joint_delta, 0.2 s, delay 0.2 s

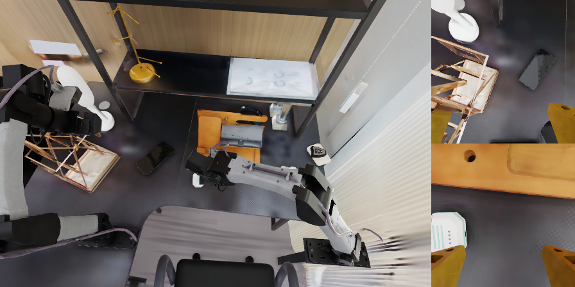R joints 68 132 111 -61 18 63, 230 25 59, 34 1 -94, 6 -100 1, 75. L joints 13 76 97 -85 7 11, 268 442 310, 46 -1 -89, 0 -100 1, 94. Camera -87 14 842, 51 3 -86, 6 -100 0

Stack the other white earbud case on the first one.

R567606654492615543499
